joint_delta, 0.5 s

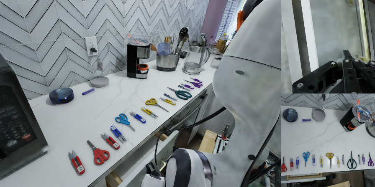R joints 35 6 29 -154 -68 125 55, 273 238 -90, 58 -42 -70, -67 23 -70, 0. Camera 152 512 478, 48 -70 -53, -81 -59 5

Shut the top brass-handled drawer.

R512609469561354360582501
